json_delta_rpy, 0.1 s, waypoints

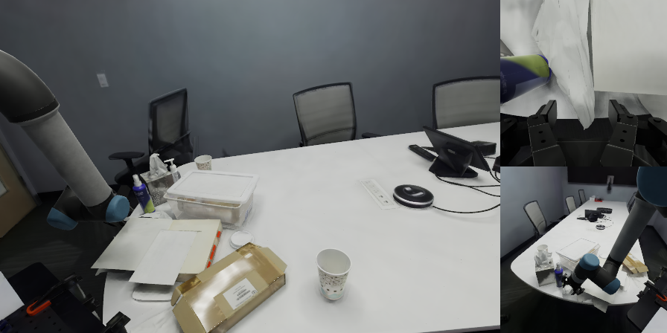R 506 369 54, 39 16 -91, -84 -35 -42, 55. Camera 120 -539 640, 72 52 -45, 54 -84 -10

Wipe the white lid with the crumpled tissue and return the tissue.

{"arm": {"position": {"x": 8.1, "y": 1.3, "z": -8.6}, "rotation": {"roll": -0.2, "pitch": 0.0, "yaw": 0.1}}}
